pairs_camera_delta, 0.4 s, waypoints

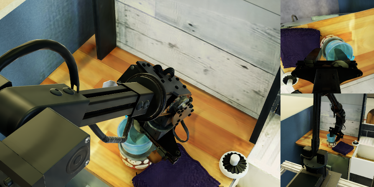R 12 76 618, -15 48 87, -67 -69 27, 28. Camera 595, 0 -62 -79

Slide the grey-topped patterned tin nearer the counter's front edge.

position x=+8 y=-14 z=-18 rotation rx=-0.3 ry=+1.1 rz=+1.2 grip=-3
